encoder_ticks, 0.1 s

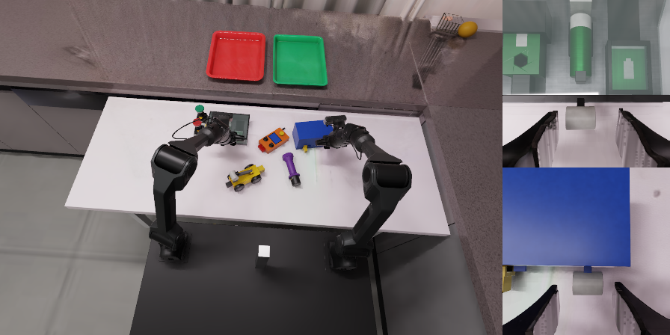R joints 0 107 -65 11 27 -19, 428 -271 79, 44 9 -89, 21 -98 0, 41. L joints -22 111 -70 14 27 -32, 419 150 66, 44 -2 -90, -4 -100 1, 44. Camera -179 37 995, 46 0 -89, 5 -100 2
2043,3266,1306,2168,2355,1829,41,1793,3315,1255,2212,2359,1690,44

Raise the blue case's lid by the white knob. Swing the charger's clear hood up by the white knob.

2042,3278,1304,2191,2335,1814,40,1799,3326,1249,2224,2351,1687,44
